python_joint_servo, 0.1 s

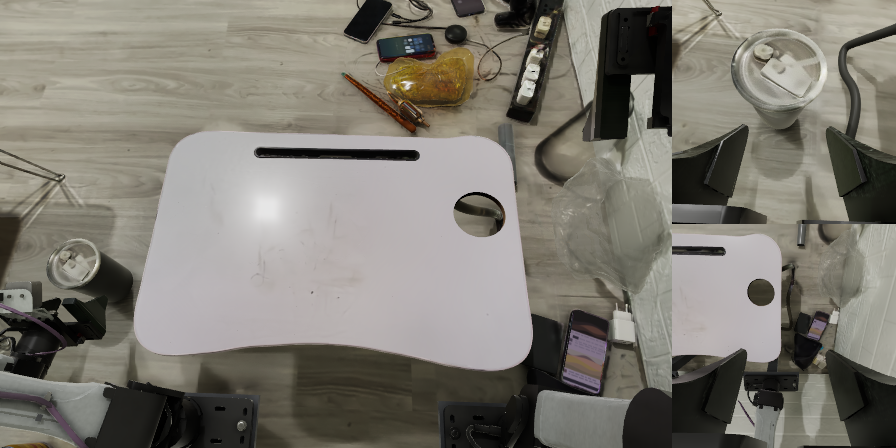R joints -11 85 111 -86 -5 -10, 278 -276 576, 50 -1 -86, 1 -100 2, 87. L joints 80 140 39 39 66 55, 195 499 138, 93 3 -36, 6 -100 7, 87. Camera 9 -9 956, 39 5 -92, 3 -100 -4
right.servo_j([-0.187, 1.476, 1.935, -1.503, -0.082, -0.182])
right.gripper.move(0.087)
left.servo_j([1.390, 2.440, 0.684, 0.686, 1.143, 0.960])
left.gripper.move(0.087)

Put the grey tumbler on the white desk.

left.servo_j([1.398, 2.531, 0.727, 0.765, 1.196, 0.984])
